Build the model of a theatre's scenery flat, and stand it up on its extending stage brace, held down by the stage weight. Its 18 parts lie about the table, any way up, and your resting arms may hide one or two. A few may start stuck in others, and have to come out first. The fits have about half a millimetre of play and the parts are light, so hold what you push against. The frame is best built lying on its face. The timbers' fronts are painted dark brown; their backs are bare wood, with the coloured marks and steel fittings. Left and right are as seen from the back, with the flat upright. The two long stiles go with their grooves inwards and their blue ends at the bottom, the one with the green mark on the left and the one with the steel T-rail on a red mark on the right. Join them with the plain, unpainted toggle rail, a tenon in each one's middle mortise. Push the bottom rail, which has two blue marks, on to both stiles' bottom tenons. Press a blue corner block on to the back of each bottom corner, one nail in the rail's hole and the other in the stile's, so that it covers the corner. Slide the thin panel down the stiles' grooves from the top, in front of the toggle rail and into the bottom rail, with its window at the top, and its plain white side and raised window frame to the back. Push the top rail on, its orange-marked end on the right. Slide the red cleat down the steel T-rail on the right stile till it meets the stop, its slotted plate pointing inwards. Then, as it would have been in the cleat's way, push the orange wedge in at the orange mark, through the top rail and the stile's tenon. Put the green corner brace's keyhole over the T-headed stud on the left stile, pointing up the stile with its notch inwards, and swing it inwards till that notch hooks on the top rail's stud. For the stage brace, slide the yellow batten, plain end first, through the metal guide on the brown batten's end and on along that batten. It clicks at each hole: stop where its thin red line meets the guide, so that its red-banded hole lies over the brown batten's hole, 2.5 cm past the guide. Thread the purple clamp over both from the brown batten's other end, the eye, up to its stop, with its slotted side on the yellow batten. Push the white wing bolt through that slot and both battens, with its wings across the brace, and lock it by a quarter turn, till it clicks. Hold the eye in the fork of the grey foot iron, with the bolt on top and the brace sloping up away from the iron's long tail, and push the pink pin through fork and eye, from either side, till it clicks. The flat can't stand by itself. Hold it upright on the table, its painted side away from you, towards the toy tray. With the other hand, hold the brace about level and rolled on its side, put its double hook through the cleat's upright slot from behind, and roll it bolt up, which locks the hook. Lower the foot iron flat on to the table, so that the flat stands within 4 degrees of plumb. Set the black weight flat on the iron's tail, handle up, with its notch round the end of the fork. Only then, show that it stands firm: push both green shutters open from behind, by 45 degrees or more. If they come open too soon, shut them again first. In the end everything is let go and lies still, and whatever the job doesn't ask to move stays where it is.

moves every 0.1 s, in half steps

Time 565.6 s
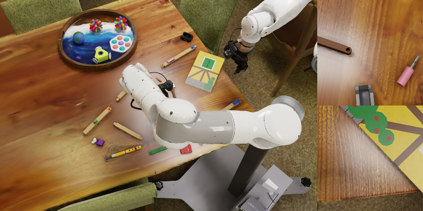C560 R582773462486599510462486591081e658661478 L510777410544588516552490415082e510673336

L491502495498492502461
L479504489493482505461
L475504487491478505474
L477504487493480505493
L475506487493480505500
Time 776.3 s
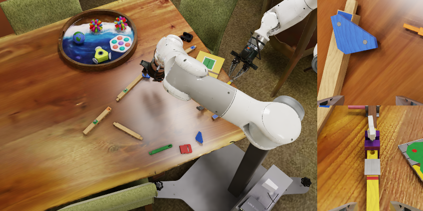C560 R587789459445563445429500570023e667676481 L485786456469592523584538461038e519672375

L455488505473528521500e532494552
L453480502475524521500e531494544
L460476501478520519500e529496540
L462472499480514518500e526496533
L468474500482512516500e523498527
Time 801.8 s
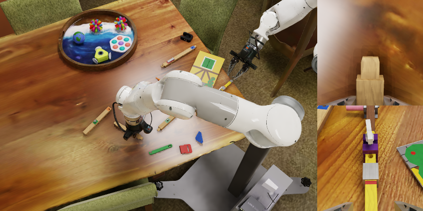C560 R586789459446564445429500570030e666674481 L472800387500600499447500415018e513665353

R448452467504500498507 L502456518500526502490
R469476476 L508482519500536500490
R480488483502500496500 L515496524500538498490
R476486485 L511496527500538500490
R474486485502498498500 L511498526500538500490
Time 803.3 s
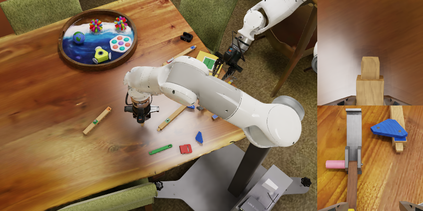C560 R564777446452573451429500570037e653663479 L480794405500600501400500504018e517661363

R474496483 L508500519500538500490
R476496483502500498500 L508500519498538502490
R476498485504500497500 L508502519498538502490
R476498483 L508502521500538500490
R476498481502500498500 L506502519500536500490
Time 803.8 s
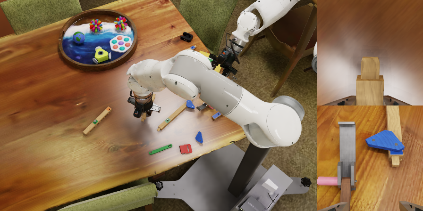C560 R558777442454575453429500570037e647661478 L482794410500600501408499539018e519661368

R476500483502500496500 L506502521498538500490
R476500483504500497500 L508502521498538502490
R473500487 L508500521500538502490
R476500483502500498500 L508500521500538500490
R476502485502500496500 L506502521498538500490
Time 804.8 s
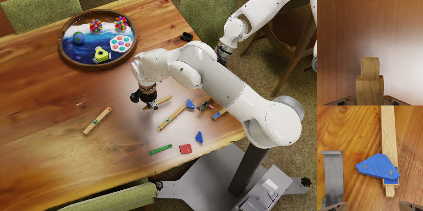C560 R546778435458580458429500570037e632660476 L488795422500600500455500589018e524664379

R473506487 L507502523500538502490
R475506487502500498500 L507500523500538500490
R475508489504500497500 L505500523500538500490
R473508487 L505500525500538502490
R473508487502500498500e476512495 L507502525500538502490
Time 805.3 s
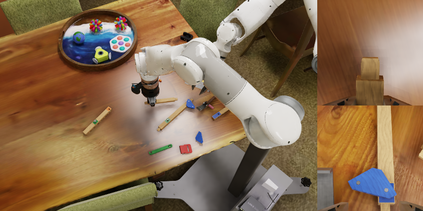C560 R540780431461583460429500570037e625661473 L491795428500600500490500599018e526665383

R475510489502502498500 L507502525500538502490
R475508487504502498500 L505502523500538500490
R475510487 L507500525500538500490
R477510487502500498500 L505500525502536502490
R479512489502500496500 L509500525502538502490
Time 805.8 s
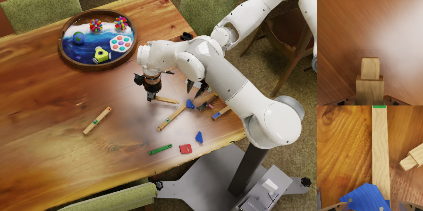C560 R535783428462584462429500571037e619664472 L493795434500600500525500597018e529667387

R483508492 L508498519500536500490
R491504495 L506492519500532500490
R494504497 L504490519500530500490
R494504497 L508488521500532500490
R496502498 L504494517502518500490
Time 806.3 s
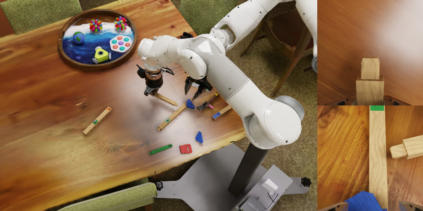C560 R533784427463585463429500571037e616665471 L494793437500600500551500586018e531668390

R496502498 L506494515502516500490
R494502497502500498500 L507492513500522500490
R494502497 L506490517502520500490
R494500497 L504492519502518500490
R494502499 L506492515500520500490
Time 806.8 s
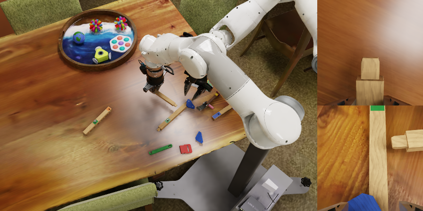C560 R532785427463586463429500570037e615665470 L495791439500600499565500576018e532668391

R494502499 L506492515502518500490e520498519
R496502500 L507496511502512498490e524498519
R494502497 L496496502498506502490
R493504495 L494498501
R493504495
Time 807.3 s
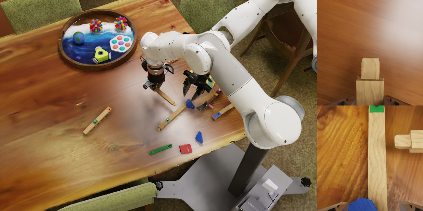C560 R531786426463586463429500570037e614666469 L496790441500600500571500571018e535668393

R494504497
R494502497 Le520500517
R494502499502500498500 Le524500519
R494504497 L496500498
R492502497
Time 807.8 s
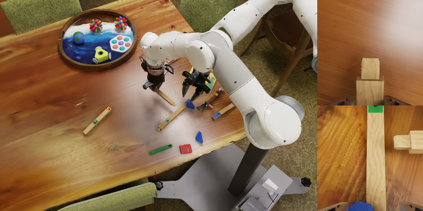C560 R530786426464586464429500570037e612666469 L496790441500600499571500571018e537668395

R494502497
R494502497
R497504496 Le518500514
R496502498 Le518500514
R494502499
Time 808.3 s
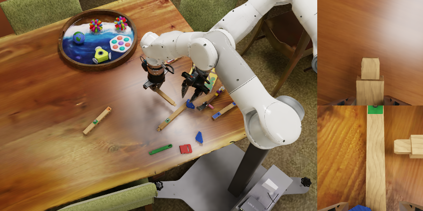C560 R529787425464586464429500570037e611667468 L496790441500600500571500570018e539668397

R494502499
R496502498
R497502496500502498500
R494502497
R492502497
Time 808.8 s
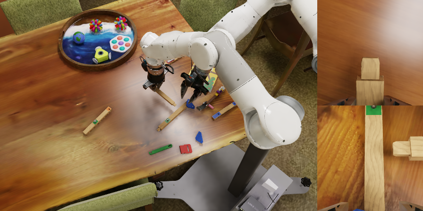C560 R528788425465587465429500571037e610667468 L496790441500600500571500571018e540669397

R496502500 Le511500507
Le511500507
hold
hold
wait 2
R496510498 L502510500
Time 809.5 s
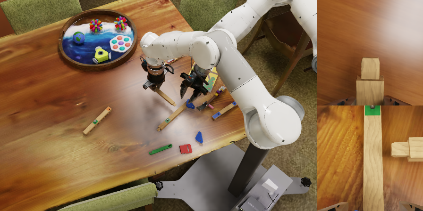C560 R528788425465587465430500571037e610668468 L496790441500600500571500571018e541669398

R495520495 L500520500
R497516496 L500516502
R496514498 L498506502
R494516499 L496502502
R498516498 L496504500
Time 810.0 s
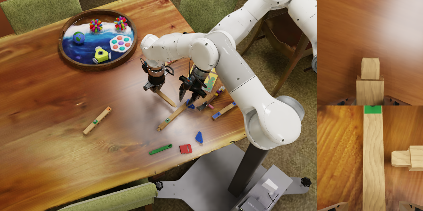C560 R527792423465586464430501571037e608671467 L497793441501600500571500571018e540671398

R498514500 L496504500
R498514500 L496504502
R498512500 L496506502
R498510500 L496506500e509506507
R498508500 L496506500e509506507
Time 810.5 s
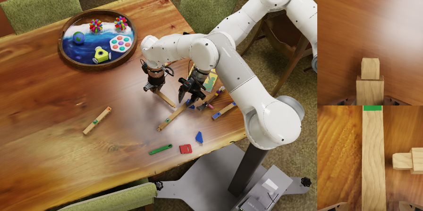C560 R526795422465586464430501571037e606673467 L497795441501600500571500571018e541672399

R500508500 L496506500
R500508502 L498506502
R500508502 L498506502
R498508500 L498506502
R498508500 L498506502
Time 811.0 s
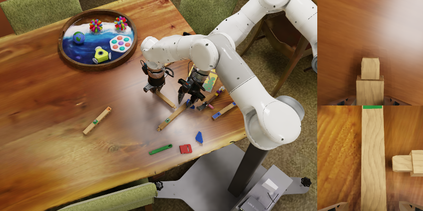C560 R526796422465586464430501571037e606674466 L497796441501600500571500571018e541674400

R498506500 L498506502
R498506500 L496506500
R498508500 L496506500
R498508500 L496506500
R498508500 L496506502
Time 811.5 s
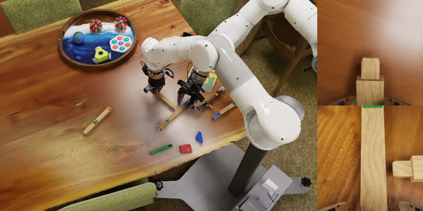C560 R525798422465586464430501571037e605676466 L497798441501600500571500570018e541675400

R498506500 L496506500
R500504500 L496502500
R500504502 L496502500
R500506500 L496504500e509504507
R500506500 L496504500e509504507
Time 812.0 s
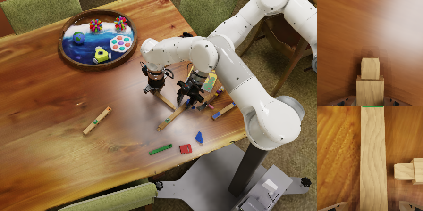C560 R525799421465586464430501571037e604676466 L496799441501600500571500571018e541676400

R500506500 L498502500
R498506502 L500502500
R498506502 L500504502
R500504500 L500504500
R500504500 L500504500
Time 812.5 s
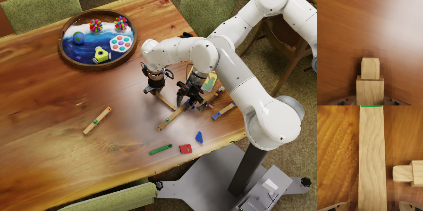C560 R524800421464586464430500571037e604677465 L496800441500600500571500571018e542677401

R500506500
R500506500
R500506500
R500506500
R500504502
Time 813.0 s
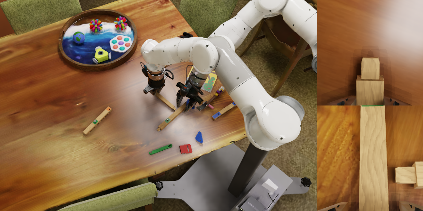C560 R524801420465586464430501571037e603678465 L496800441500600500571500571018e542677401

hold
hold
hold
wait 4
R500500500502500500463
R500500500502500500462
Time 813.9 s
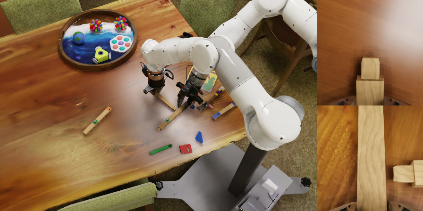C560 R524801421464587465430500571021e603678465 L496800441500600500571500571018e542677401

R502500498500500500477
R502500498500500500480
R502500498500500500480
R500500500500500500480
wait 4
L500500498
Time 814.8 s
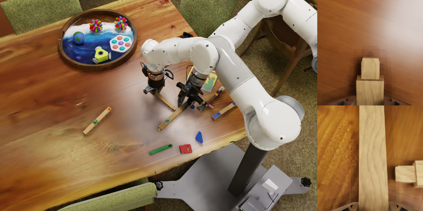C560 R524801421464587465430500571020e603678465 L496800441500600500571500571018e542677401

L502500496
L503500494502498500490
L500498496
L502498496
L504496498
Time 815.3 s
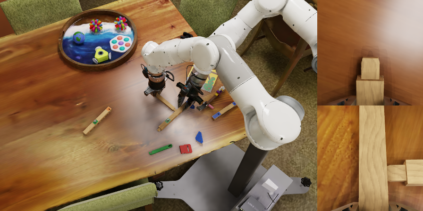C560 R524801421465587465430500571020e603678465 L497801440500600500570500571018e542676401

L504496498
L506498497
L508498497
L511500495
L511500493
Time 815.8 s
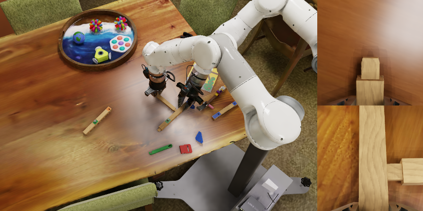C560 R524801420465587465430500571020e603678465 L498800439500600501570500571018e543674401

L509500495
L509500495
L506498497
L506500497
L506500499
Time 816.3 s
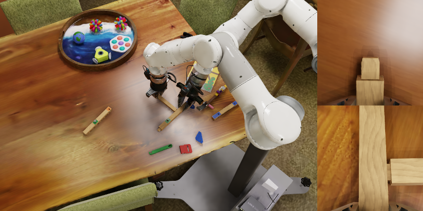C560 R524801421465587465430500571020e603678465 L499800438500600501570499571018e543673401

L506498499
L506500497
L506498499
L506500497
L506500497
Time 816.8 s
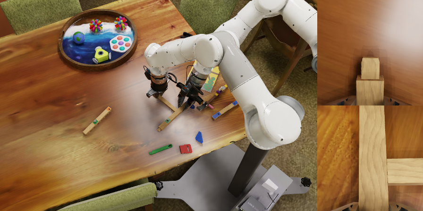C560 R524801421465587465430500571020e603678465 L499800437500600501570499571018e544672401

L506500497
L506500497
L506500497
L500500500
hold
hold
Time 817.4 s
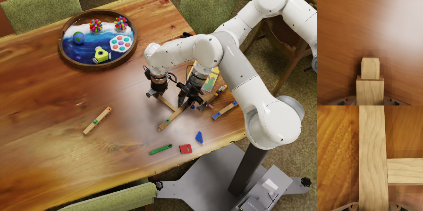C560 R524801420465587465430500571020e603678465 L499800437500600501570499571018e544672401

hold
hold
R500500500500500500514
R502500500500500500512
R502500498500500500510
R504500497
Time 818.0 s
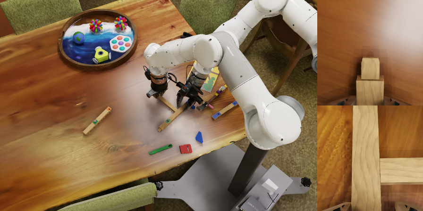C560 R524801421464587465430499571031e603678465 L500800437501600500570499571018e544672401

R505500495
R504500497
R502500496
hold
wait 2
R509470507
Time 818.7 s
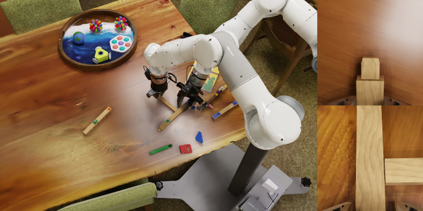C560 R525800421465587465430500571031e604677465 L500800437500600500570499571018e544672401

R516440516
R513422540502500500500
R514424552
R506450547504502500506
R506480533504502500506
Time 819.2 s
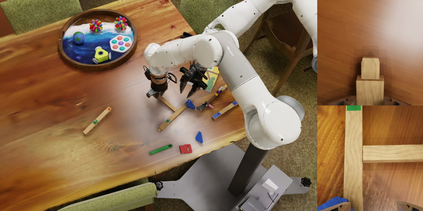C560 R528785431464587467430498571035e612665468 L500800437500600501570499571018e544672401

R507494523
R505494529502502500500
R502496532504504500500
R502498532
R504500531504502498500
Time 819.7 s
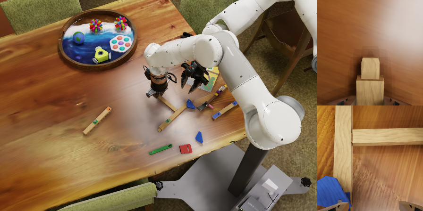C560 R529784437464588469431498572037e614664469 L500800437500600501570499571018e544672401

R502500532504504498500
R502500532
R504500533504504500500
R502500532506504501500
R502500531
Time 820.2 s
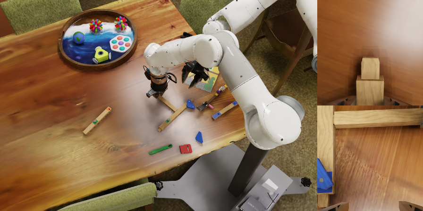C560 R530784444464589473433496574037e616663470 L500800437500600501570499571018e544672401

R502500531504502500500
R502498534
R502500532504504500500
R502500532504504498500
R502500532504502500500
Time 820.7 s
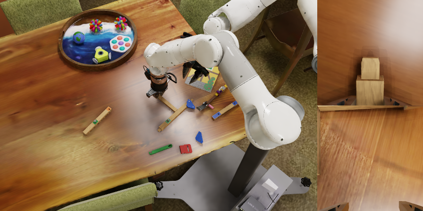C560 R531784451464590476434494575037e617663470 L500800437500600501570499571018e544672401

R502500534506502501500
R502500532504504498500
R500498530504504500500
R502498532
R504500533504502500500
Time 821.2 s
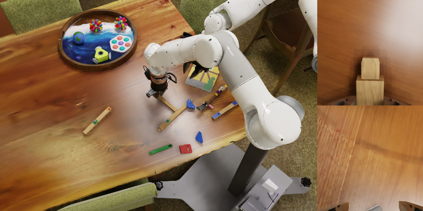C560 R532784458464591479436492576037e619662471 L500800437500600501570499571018e544672401

R502500532506504499500
R502500532504504498500
R502500532504502500500
R502500532504502500500
R504500533504504500500
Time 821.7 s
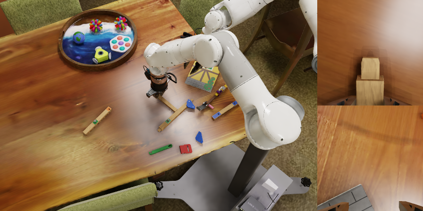C560 R533784465464592483438490578037e620662471 L500800437500600501570499571018e544672401

R502498532
R502498532504502500500
R502500532506502501500
R504500533504504498500
R502498532504504498500
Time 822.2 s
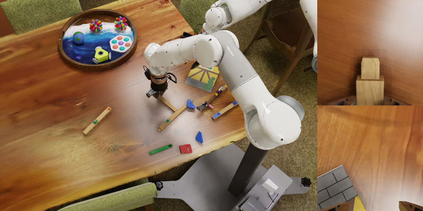C560 R534784472464592487439487578037e620662472 L500800437500600501570499571018e544672401

R502498532
R504500533504502500500
R504500535506504501500
R504502533
R502500532504504500500
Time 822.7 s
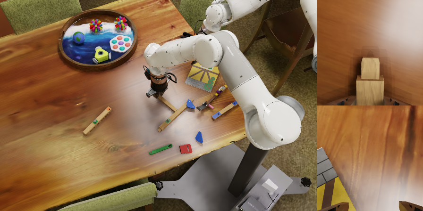C560 R535783480464593491441485579037e621662472 L500800437500600501570499571018e544672401

R504500533
R504500531504502498500
R504500533506502499500
R502500531504504500500
R504500533504504500500e507508507
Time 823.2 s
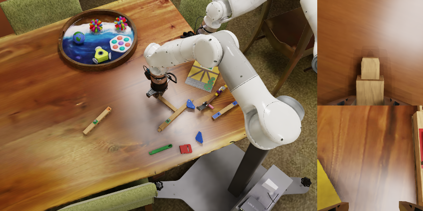C560 R536783487464593495443483580037e622663473 L500800437500600501570499571018e544672401

R504502533
R503500529504502500500
R500498530
R504500533504504498500
R504500533504504498500
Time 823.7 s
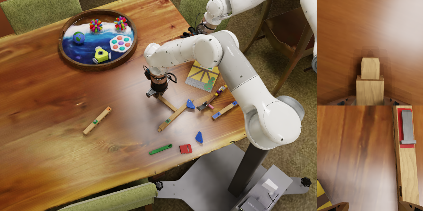C560 R537783495464593498445480581037e622664473 L500800437500600501570499571018e544672401

R505502529
R502502520502502500500
R502502518504502500500
R502500520
R503500523504502500500
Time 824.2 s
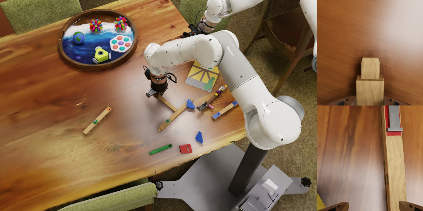C560 R538783499464593501446479581037e622664474 L500800437500600501570499571018e544672401

R503494525
R505488525504504498500
R503484529
R503482527504502500500
R503484527504502500500
